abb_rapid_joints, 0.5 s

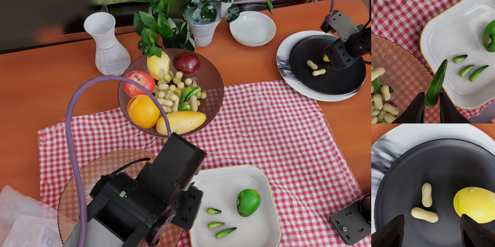R joints -26 101 66 -31 -12 -36, 378 -549 84, 45 0 -89, 18 -98 9, 53. L joints -62 116 102 -59 3 -14, 210 -10 146, 9 -29 -95, -75 -65 13, 14. Camera 117 25 698, 38 -19 -91, -45 -89 0
T_ROB_R: MoveAbsJ [-26.3,101.1,66.2,-30.8,-11.7,-35.7], vmax, fine, tool0;
T_ROB_R: g_MoveTo 52.7;
T_ROB_L: MoveAbsJ [-61.8,116.0,102.3,-58.8,3.4,-14.1], vmax, fine, tool0;
T_ROB_L: g_MoveTo 13.7;

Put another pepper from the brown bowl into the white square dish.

T_ROB_R: g_MoveTo 52.4;
T_ROB_L: MoveAbsJ [-63.1,123.8,110.0,-57.5,6.8,11.2], vmax, fine, tool0;
T_ROB_L: g_MoveTo 8.7;
